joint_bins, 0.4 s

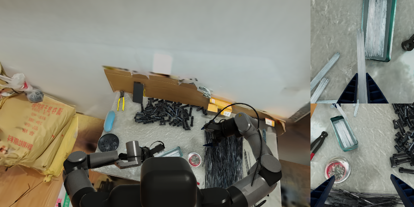R joints -46 -73 46 -65 59 -75 -6, 394 -311 172, 2 59 -81, 100 -4 0, 98. L joints -52 41 -73 -109 -135 -57 -111, 305 -5 62, 18 -38 -91, -88 -47 2, 13. Camera -12 15 1313, 49 -3 -87, -4 -100 2

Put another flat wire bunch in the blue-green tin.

128 128 128 128 128 128 128 246 118 109 131 165 176 152 168 0
